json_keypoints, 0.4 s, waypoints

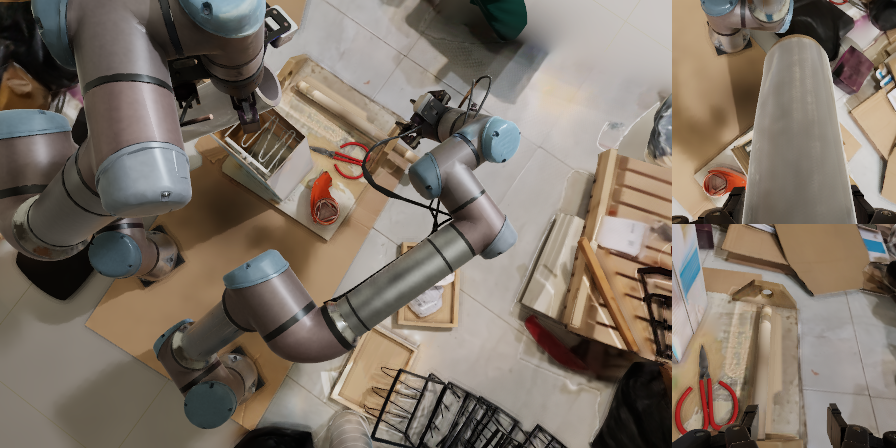R 792 87 292, -5 59 -81, 92 34 20, 56. L 476 209 582, -9 17 -98, 33 94 13, 79. Camera 453 -96 1204, 5 7 -100, 82 -57 0
{"right": {"points": [797.5, 16.3, 388.6, 757.0, 74.1, 284.4, 826.8, 100.1, 299.3]}, "left": {"points": [486.9, 188.8, 699.8, 492.2, 255.1, 588.4, 459.8, 162.8, 575.6]}}

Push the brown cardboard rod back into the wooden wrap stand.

{"right": {"points": [780.2, 139.7, 265.5, 722.2, 197.6, 170.0, 793.4, 224.4, 173.4]}, "left": {"points": [487.0, 188.7, 699.8, 485.5, 236.0, 585.8, 466.5, 181.8, 578.3]}}
